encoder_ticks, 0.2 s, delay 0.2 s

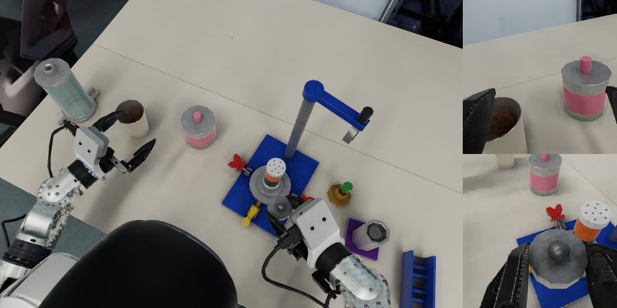R joints -31 -54 7 -39 57 52 24, 254 -33 155, 36 83 -43, 92 -39 2, 38. L joints 21 33 28 -25 -34 2 -22, 255 276 125, 99 -15 -7, -16 -98 -10, 83. Camera 92 -37 697, 34 21 -92, 52 -85 0
1697,1434,2132,1603,2699,2645,2318,38,2285,2420,2371,1769,1662,2076,1797,83

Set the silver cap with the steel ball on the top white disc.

1588,1457,2177,1679,2704,2673,2326,31,2272,2366,2418,1880,1674,1992,1805,83
